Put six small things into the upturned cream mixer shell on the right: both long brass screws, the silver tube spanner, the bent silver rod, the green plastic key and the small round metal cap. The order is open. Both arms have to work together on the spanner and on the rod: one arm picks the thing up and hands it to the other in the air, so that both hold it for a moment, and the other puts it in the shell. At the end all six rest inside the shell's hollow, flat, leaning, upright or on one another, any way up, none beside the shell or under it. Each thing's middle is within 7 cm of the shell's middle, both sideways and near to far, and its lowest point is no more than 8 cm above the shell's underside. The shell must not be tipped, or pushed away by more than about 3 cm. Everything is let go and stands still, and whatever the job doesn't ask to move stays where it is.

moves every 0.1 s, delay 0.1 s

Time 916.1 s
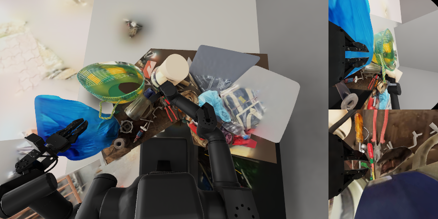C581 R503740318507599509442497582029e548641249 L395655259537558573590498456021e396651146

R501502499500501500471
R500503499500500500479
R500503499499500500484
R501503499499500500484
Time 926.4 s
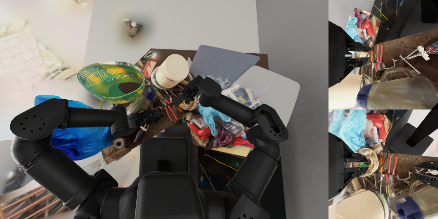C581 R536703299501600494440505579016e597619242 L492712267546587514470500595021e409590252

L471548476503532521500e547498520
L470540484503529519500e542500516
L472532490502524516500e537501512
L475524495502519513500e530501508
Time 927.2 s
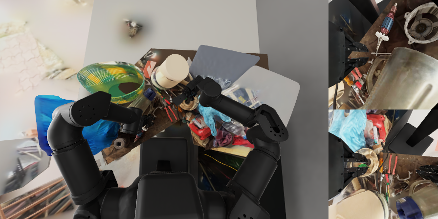C581 R536703299501600494440505579016e597619242 L477730261521598503520493598021e430590260

hold
hold
hold
R504515501500501502490e501507497
R515547502499503506490e506523490
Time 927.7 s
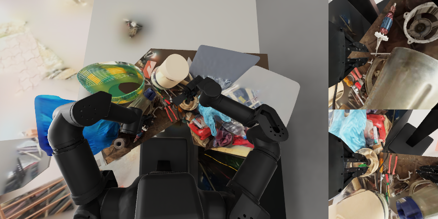C581 R535704300500600495439503579016e597621241 L477730261521598503521493598021e430590260

R529573496498505508490e511535482
R532567490498506505490e511531482
R518534490498503502490e506515490
R505508497
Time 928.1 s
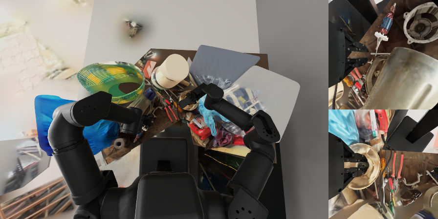C581 R544726298492599494443500582016e599629237 L477730261521598503521493598021e430590260

R502500501
R502500501
R502500501
R502500501
R502500501
hold
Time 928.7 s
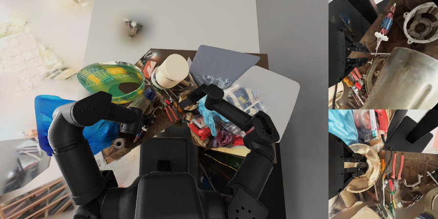C581 R544726298491599494443500582016e600630237 L477730261521598503521493598021e430590260

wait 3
L499506500500500500495
L498512500500499500495
L497515499
L498515499e488521502
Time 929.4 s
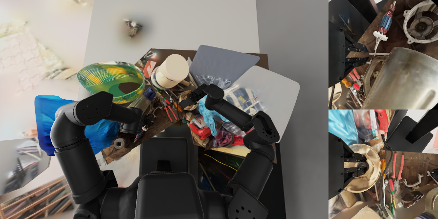C581 R544726298491599494443500582016e600630237 L476735261520598503520493598017e429594261

L498515499e485522501
L500513498
L500510499
L500508501
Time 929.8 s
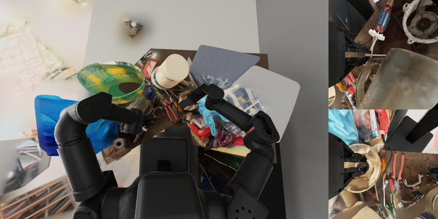C581 R544726298491599494443500582016e600630237 L475739261520598502520493598017e426599261

L500504501e493508499
Le493506499
R500500500500500500514 L500501501500500500484
R500500500500500500511 L500501501500500500484
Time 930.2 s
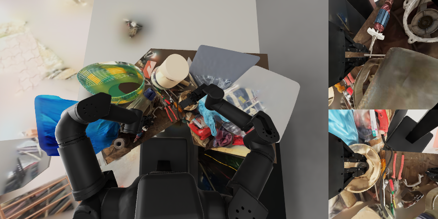C581 R544726298491599494443500582020e600630237 L475740260520598502520494598010e425601261

R500500500500500500509 L500500502501500500489
L499499502501500500493
L500499501501500500493
L500499501501500500493
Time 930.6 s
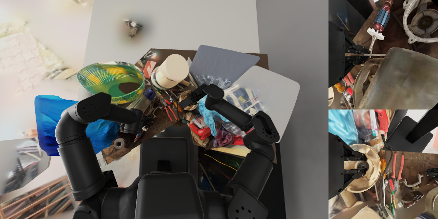C581 R544726298491599494443500582025e600629237 L475740260520598503520493598008e425601261

hold
R500494500 L501496500
R500488500 L502493499
R500484501 L504491499
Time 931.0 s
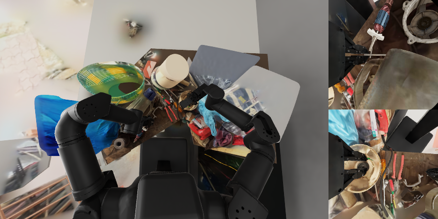C581 R545724298491599494443500582025e601628236 L475739260520598503520493598008e425600261

R499483501 L505491500
R499483501 L505491500e493499498
R499483501 L505491499e492500498
R500483501 L506491497
